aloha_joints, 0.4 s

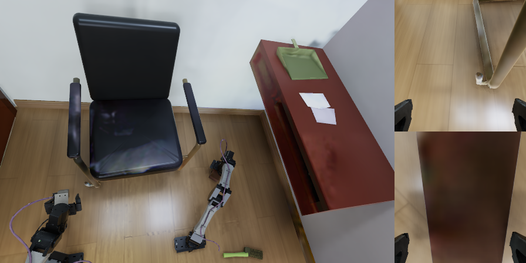R joints -31 141 127 -69 -1 5, 435 -611 58, 11 -5 -99, -60 -80 -2, 89. L joints -22 52 59 -45 -20 -14, 277 301 291, 82 4 -58, 4 -100 -1, 90. Camera 6 -2 1460, 46 -30 -84, -15 -95 26
[-0.379, 0.902, 1.024, -0.782, -0.345, -0.241, 1.00, -0.543, 2.464, 2.218, -1.201, -0.010, 0.095, 0.99]

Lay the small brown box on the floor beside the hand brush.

[-0.379, 0.902, 1.024, -0.782, -0.345, -0.241, 1.00, -0.554, 2.452, 2.245, -1.175, 0.009, 0.078, 1.00]
